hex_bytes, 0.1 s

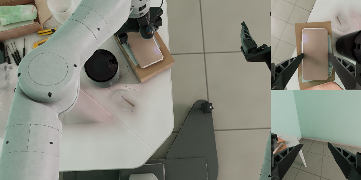R 323 787 332, -27 28 92, 96 -2 29, 82. L 16 916 325, 10 98 -20, -90 0 -44, 79. Camera 993, 0 98 18, 100 0 0

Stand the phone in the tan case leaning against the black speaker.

80D75681783A82F74400081C81076880480C7F2330
